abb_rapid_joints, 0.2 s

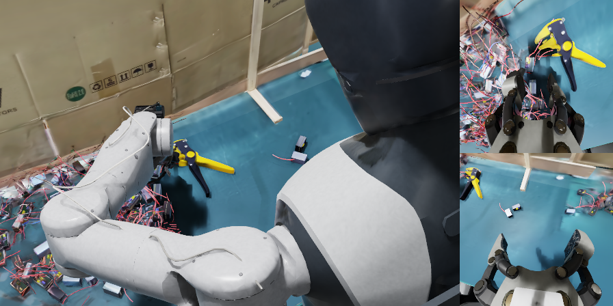R joints -109 -77 124 -132 -52 -28 62, 355 -349 169, 78 21 -60, 25 -97 -1, 121. L joints 12 -56 3 -77 7 17 -44, 543 149 71, 39 -19 -90, -44 -90 0, 40. Camera -280 410 1171, 55 -30 -78, -48 -88 0
T_ROB_R: MoveAbsJ [-108.5,-77.5,123.6,-132.2,-51.6,-27.9,61.9], vmax, fine, tool0;
T_ROB_R: g_MoveTo 120.6;
T_ROB_L: MoveAbsJ [12.0,-55.7,3.4,-76.7,6.6,16.7,-43.6], vmax, fine, tool0;
T_ROB_L: g_MoveTo 40.4;

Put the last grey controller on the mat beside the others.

T_ROB_L: MoveAbsJ [12.2,-55.3,3.2,-75.8,6.4,15.6,-43.3], vmax, fine, tool0;
T_ROB_L: g_MoveTo 39.8;
